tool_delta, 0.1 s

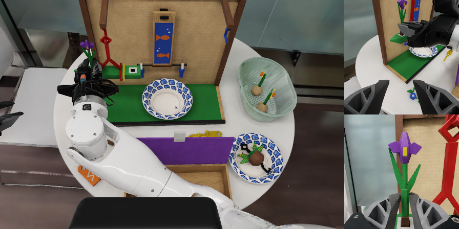R -184 582 533, -9 0 100, 100 2 9, 7. L -336 576 366, 58 47 67, 76 0 -65, 30. Camera 847, 5 84 54, 100 -6 0

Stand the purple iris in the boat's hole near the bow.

R494500500500500500493 L500500500500500500501
